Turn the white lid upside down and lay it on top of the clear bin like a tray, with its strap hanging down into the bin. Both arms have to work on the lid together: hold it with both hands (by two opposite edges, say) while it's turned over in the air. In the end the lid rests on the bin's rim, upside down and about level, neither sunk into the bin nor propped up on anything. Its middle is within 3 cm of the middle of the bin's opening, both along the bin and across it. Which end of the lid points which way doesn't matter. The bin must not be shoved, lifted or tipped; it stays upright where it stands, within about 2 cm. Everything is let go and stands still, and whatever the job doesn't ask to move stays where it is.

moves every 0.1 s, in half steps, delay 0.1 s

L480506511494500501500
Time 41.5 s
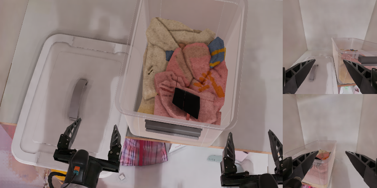C566 R556732331494499600600502506080e550725189 L473751345521514597598499479079e445726207

L457510523490500502500
L430520544485498504500
L420534557479498505500
L426548568477496506500
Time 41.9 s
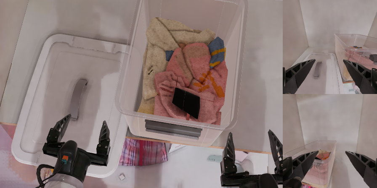C566 R556732331494499600600502506079e550725189 L462757352520526594598499479079e442727214

L437556575477496508500
L459568575477498506500
L470572578479498505500
L484568565482498503500
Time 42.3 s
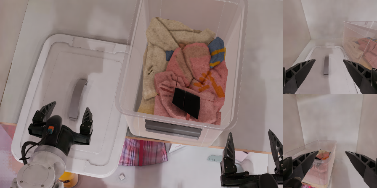C566 R556732331494499600600502506079e550725189 L453769364517541590598500481079e439728228

L494558554486500502500
L502540536490500502500
L502524526494500503500
L502512514
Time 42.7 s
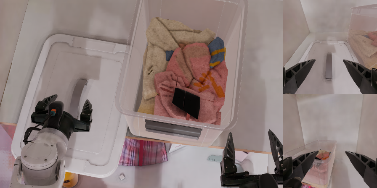C566 R556732331494499600600502506079e550725189 L452779373516549586598499482079e440727241

L501504506
hold
hold
hold
L503518516500500500493
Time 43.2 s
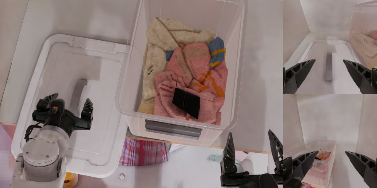C566 R556732331494499600600502506079e550725189 L452780374515550585598500482079e440726245

L505534532500500500493
L508550547498500500483
L511558555498500500487
L511548545498500500480
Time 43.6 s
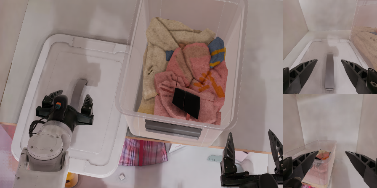C566 R556732331494499600600502506079e550725189 L453789383515550586598500483062e442723255

L509536531498500500487
L505522519500500500484
L504514512500500500491
L505506505498500500460
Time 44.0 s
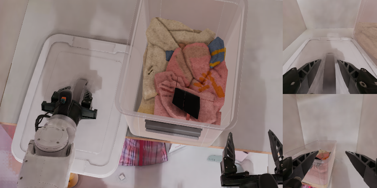C566 R556732331494499600600502506079e550725189 L454794387515550585599500483044e445718266

L504502501498502500460
L502500500500502500473
L500500500500500500477
L500500500500500500477
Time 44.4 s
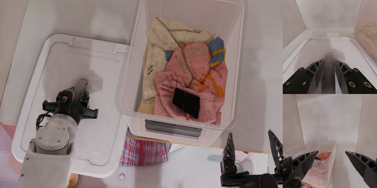C566 R556732331494499600600502506079e550725189 L454795387515550585598500482024e445717268

L500500500500500500477
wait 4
R500500500499498504500 L494484501
R500500500499498508500 L486468502
R498500498498496514500 L475436506502498500490
R491500497498494523500 L467414507504496499490
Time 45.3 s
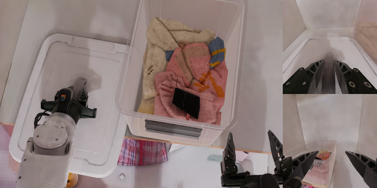C566 R556732331493500600600506507079e550725189 L453792387515552584598501482024e444719264

R483502495498492529500 L465388510506494497490
R474502492497492535500 L463378508504494497490
R462510488496490537500 L469366511506496497490
R453510485496490539500 L476366512
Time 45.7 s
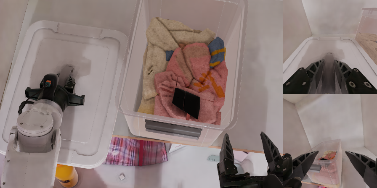C566 R552732330487499599595527513079e548725189 L446772388512552585599501485024e439722256

R443512485495490543500 L487370510506500497490
R435512484493488546500 L491374507508500499490
R431512485495488543500 L499382506512500498490
R429510485495488543500 L501390506514500496490
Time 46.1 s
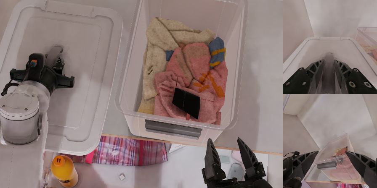C566 R541734327480497598582554519079e542724188 L444748389512550586599501486024e436722255

R427512489495488545500 L501402504514500496490
R430508493495490545500 L500408502514498496490
R435508498495490543500 L520416501515494496490
R438504502495488543500 L540422498515488496490
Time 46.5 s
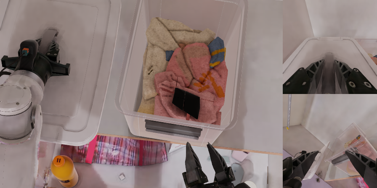C566 R527735326473493596560577522079e535724188 L444731389511542590599501487024e437722255

R442502507495488545500 L572436493514482498490
R445496511497488545500 L590442490514476498490
R454496513497488545500 L613452486512474496490
R458494517497490545500e496506525 L621456487512472498490
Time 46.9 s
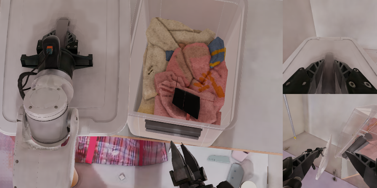C566 R516736326468487594531592523079e530723191 L456720388496535594600502504024e453723254

R468494517497490543500e502508524 L627464486510472498490
R474498514496488539500 L627474486506470497490
R485498510497490533500 L604482490502476498490
R489494508498492527500 L586488494502486498490e540470522
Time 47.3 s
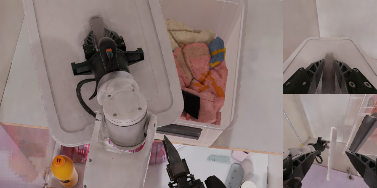C566 R510735329466480592501598522079e529724196 L478714384474530592596501527024e475719253

R497496505500498514500e515506508 L552492498502488500490e508484525
R499496504e520506501 L544494499502492500490
L525492502
L514494502
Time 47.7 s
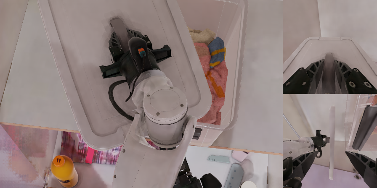C566 R509734330466477591492597522079e530725197 L488714383466530589594501535024e481714256

L502494502
L502496500
L502496500
L502496500
L502496500
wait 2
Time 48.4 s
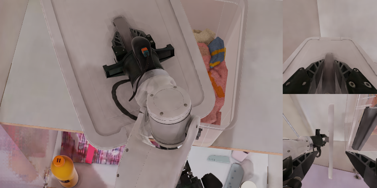C566 R509735330466477591492597522079e530725197 L488713384466529589594501535024e482714256

hold
hold
R492496511500498500475
R483492523498498500475
R480486527500498502470
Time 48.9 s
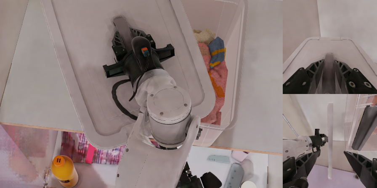C566 R508735331466478591492598521064e530725198 L488713384466529590594501535024e482714256

R480484527500500502482
R485488521500500502482e511506519
R488490514502500502490e518506513
R501500506500500498463
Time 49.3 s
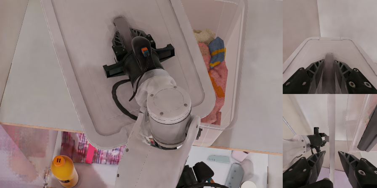C566 R504732336466477591490597521035e530726202 L489713384466529590594501535024e482714256

R502502502500500498468
R500498500500500500481
R500498500500500500486
R500498500500500500486
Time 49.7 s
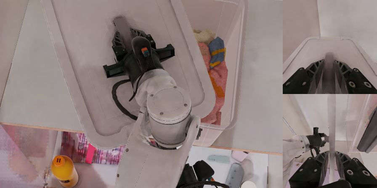C566 R504732336466477591491597521014e532726203 L489713383466529590594500535024e482714256

R498500500500498500486
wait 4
R498488500503502491490 L496492501501502494490
R498478500504504485490 L494482501504504485490
R494464499506504475490 L486468498506506473490
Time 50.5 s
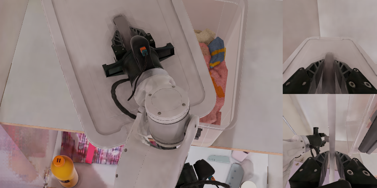C566 R504730336466478591496597522014e532726202 L488710384469529591594495534024e481715256

R492454499509506466490 L479462497509506464490e470516501
R492444499513508455490 L475452496511508456490e462518502
R492440499515508451490e527504494 L473448496515510455490
R492440499514508449490 L473452496515510451490
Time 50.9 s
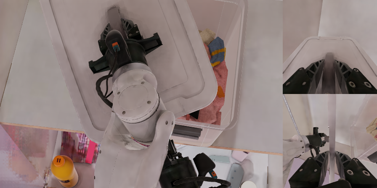C566 R503721337465481592522593528015e534726201 L484703384481530594591469528024e477717256

R494444499514508449490 L471460496512508449490
R494448501516508449490 L473464498514508449490e477512496
R494450501516506449490 L473468498514508449490e467516497
R492454501514506449490 L469474499515506451490
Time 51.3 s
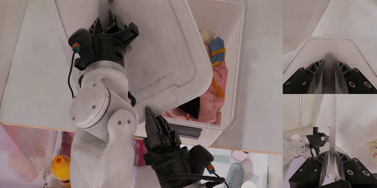C566 R501710337464484592556575534015e539727201 L480695383498524597575436517024e475719254

R494456503516506449490 L473476498514506449490
R494460503516504449490 L474484500514504447490e484512486
R494464503516504449490 L476488500514504447490e474514488
R492468503516504449490 L476492500515504451490
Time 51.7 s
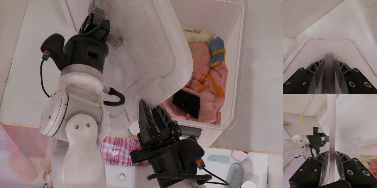C566 R500702337464488592580546538014e546728205 L475690383509512599546412507024e473720251

R494468503514504449490 L478494501517504451490
R497472505516504447490 L482500501516504449490e489510483
R497474507516502447490 L482506503514504449490e479512485
R497478507516502447490 L484510503515504451490
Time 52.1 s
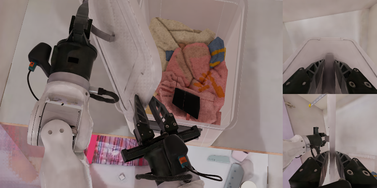C566 R498696337463491592592510538014e554728212 L472688383514496599511401494024e472722248

R499476506516502447490 L488508504514502449490
R501480506516502447490 L490514504514502449490e496504488
R501480506518502449490 L493514505514502449490e485508492
R501484506518500449490 L495518505515502451490
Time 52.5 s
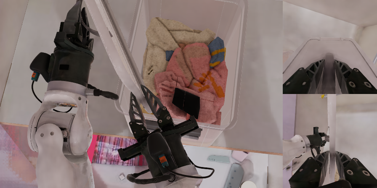C566 R497692338462495592589472536014e563725221 L470689384511480597474405483024e472723246

R501482508518500447490 L497518507514502449490
R501482508518500447490 L499518506514500449490
R501482508518500447490 L501514506516500449490e495500509
R503482508518500447490 L503514508516500449490e486502512
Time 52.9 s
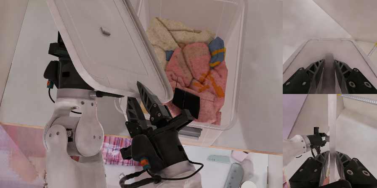C566 R496690339461499592572438530014e573720230 L469692385501466594442423473024e475722246

R504484510518500449490 L507518509517500453490
R506482509520498448490 L509514509517500451490
R504480510520498448490 L512514510516500449490
R506480511520498448490e533450543 L512514510516498449490e503486532
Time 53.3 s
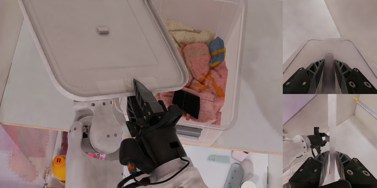C566 R495688339460503592544413522014e582711240 L469694386486457589419453464024e475720249

R504478512518496449490e529450542 L512510510517498451490e496486537
R504482510517498455490 L516508512514500459490
R504482510516498459490 L516506512512500462490
R503484508513498470490 L511504508509498470490
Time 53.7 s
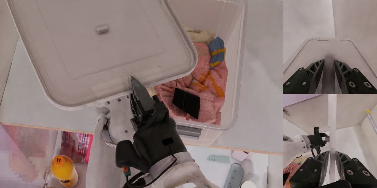C566 R495687341459507591507401510014e588702248 L471696388467455583409490459024e477717256

R503484508509498478490 L509502507507498479490e488492526
R501490504506498489490e501496504 L505502503504500489490e482500515
R502492502e495506497 L507498503
R500498500
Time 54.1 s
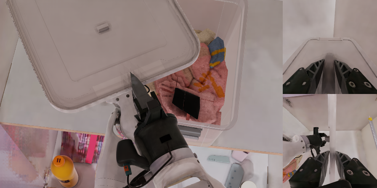C566 R495685341459507591497400506014e590698251 L472696388462456581409501458024e477715260

hold
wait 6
L500502500500500502537
L500502500500500502537
L500502500498500500530
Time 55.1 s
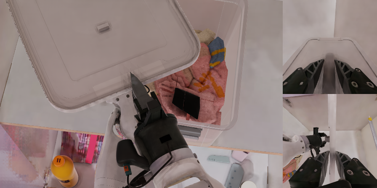C566 R495685341459507591498400506014e589698250 L472697388463456581409500458049e477715260

L498500500500500500511
hold
hold
hold
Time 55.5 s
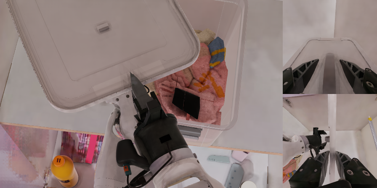C566 R495685341459507591498400506014e589698250 L472697388463455582409500458059e477715259

hold
L506512487
L512526474
L525542454
L533548438e491526453
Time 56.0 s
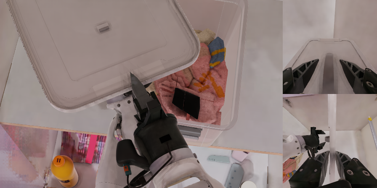C566 R495685341459507591498400506014e589699250 L473700385462455581409500458059e476716257

R512502498500506500490 L516536447493508509500e466540441
R522504497500512500490e492520487 L496520464487516518500
R535518490500520500490e488532478 L451510469488518524500
R538532484500526502490 L422514470486518525500
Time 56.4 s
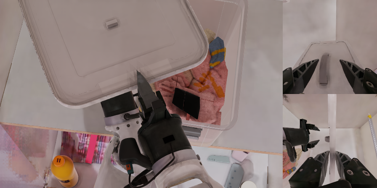C566 R499684342465505594497400504014e589700249 L475705376473457586407490466059e470723246

R543556479498532502490 L393516474487516522500
R548566480500536502490 L385510478489514520500e401522453
R544590485500534502490e443586424 L380508485491510520500e406512466
R536620484497534505490 L383508490491510518500
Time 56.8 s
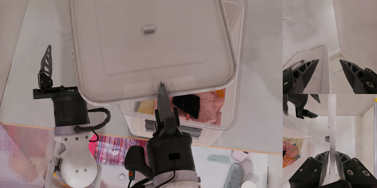C566 R510691339489499599499400499014e584708243 L455708372490462592406473479059e454728235

R519652479493528505490 L406508495494506511500
R511650480493524505490e418566406 L426504495495504509500
R508642487494520503490 L465502497e499500496
R498644486492514503490 L483498497e520502499
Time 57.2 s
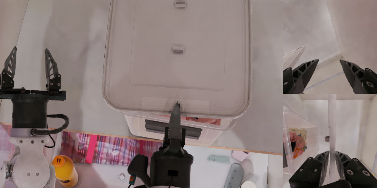C566 R517714338509497600500400497014e570722226 L439710372498466594408464485059e442729232

R494620489492510503490e421528436
R494594491494508503490e422522442
R484572486494502503490
R482556489494500503490
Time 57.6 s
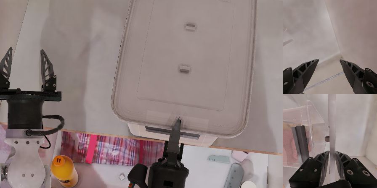C566 R518733337516498599500400498014e558727216 L438710371498467594408464485059e444729232

R495524497e471504480 Le517500503
R495512497e477502483 Le517500503
R489510494
R489508496
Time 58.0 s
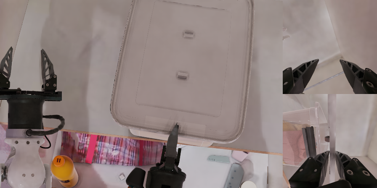C566 R518737337517499598501400499014e553728212 L438710371498466594408464485059e446729232

R493504497
R493504497
R496504499
R496502499
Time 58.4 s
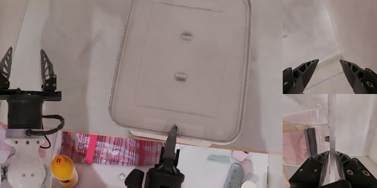C566 R517738336517500599501400500014e553728212 L438710371498466594408464485059e446729232

hold
hold
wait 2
R502508512
R504514524
